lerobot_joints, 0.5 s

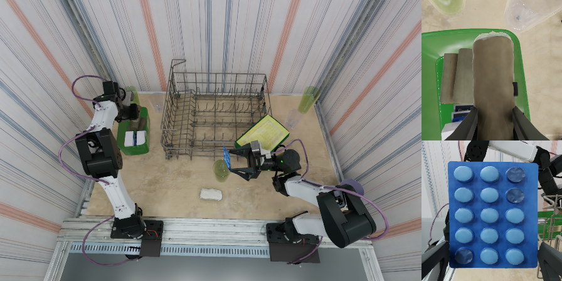R joints 23 75 20 71 -68 18, 192 -57 258, -2 99 11, 100 2 -3, 73. L joints 13 114 95 -44 14 5, 481 384 139, 49 -11 -87, 6 -99 16, 27. Camera -165 10 952, 54 1 -84, 2 -100 0
{"right_j1.pos": 23.3, "right_j2.pos": 74.6, "right_j3.pos": 20.2, "right_j4.pos": 71.2, "right_j5.pos": -67.6, "right_j6.pos": 17.5, "right_grip.pos": 80, "left_j1.pos": 13.4, "left_j2.pos": 113.9, "left_j3.pos": 94.9, "left_j4.pos": -43.9, "left_j5.pos": 13.6, "left_j6.pos": 5.0, "left_grip.pos": 29}

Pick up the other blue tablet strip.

{"right_j1.pos": 22.4, "right_j2.pos": 75.3, "right_j3.pos": 21.0, "right_j4.pos": 71.9, "right_j5.pos": -68.2, "right_j6.pos": 17.6, "right_grip.pos": 74, "left_j1.pos": 13.4, "left_j2.pos": 113.9, "left_j3.pos": 94.9, "left_j4.pos": -43.9, "left_j5.pos": 13.6, "left_j6.pos": 5.0, "left_grip.pos": 24}
